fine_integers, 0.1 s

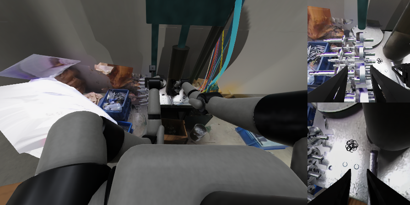R 699 -106 66, 50 29 -82, 20 -96 -21, 29. L 637 61 234, 86 3 -51, 3 -100 0, 40. Base. Camera 64 59 605, 69 -2 -72, 0 -100 3
69862,-10619,6638,-27610,-1998,-7850,2874,63704,6126,23398,-27113,-360,-15508,4040,0,0,0

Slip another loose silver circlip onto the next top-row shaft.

70567,-9175,6585,-28232,-2909,-8171,2960,63974,6000,23926,-27062,-341,-15696,4188,0,0,-6
